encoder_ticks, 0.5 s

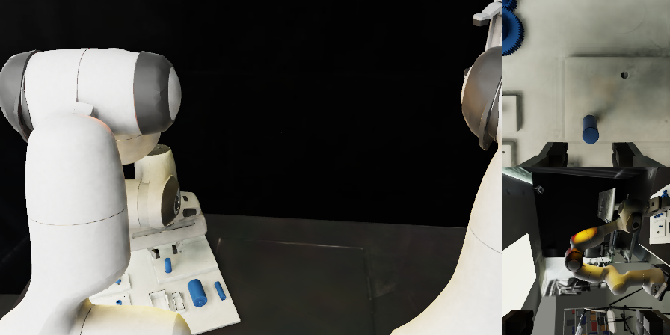R joints 7 6 -44 -95 67 32 17, 401 -310 615, -40 91 -10, 4 -10 -99, 78. L joints 1 17 1 -143 -2 160 26, 466 266 87, 0 0 -100, 37 -93 0, 33. Camera -387 31 880, 84 3 -54, 4 -100 0
2129,2112,1547,966,2813,2416,2246,78,2061,2237,2060,418,2031,3866,2349,33

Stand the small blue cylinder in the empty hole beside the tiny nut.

2129,2112,1547,966,2813,2416,2246,78,2064,2311,2055,438,2026,3920,2353,35
